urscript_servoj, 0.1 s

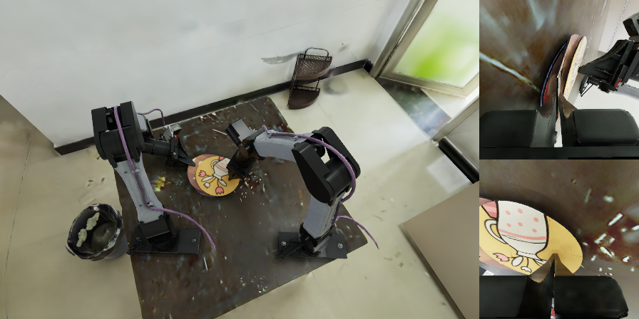R joints 40 100 57 -30 -7 68, 228 35 25, 15 29 -95, -42 -85 -32, 0. L joints 20 119 64 -56 58 23, 274 182 31, 10 -86 -49, 9 -49 87, 3. Camera -189 -5 838, 52 1 -86, 3 -100 0
servoj([0.7065, 1.7500, 0.9946, -0.5151, -0.1262, 1.1862]) # right
rq_move(255) # right
servoj([0.3461, 2.0820, 1.1122, -0.9790, 1.0134, 0.4090]) # left
rq_move(245) # left

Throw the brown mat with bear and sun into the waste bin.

servoj([0.7107, 1.7605, 0.9930, -0.5290, -0.1166, 1.1862]) # right
servoj([0.3755, 2.1002, 1.1473, -1.0070, 1.0025, 0.4466]) # left
rq_move(255) # left
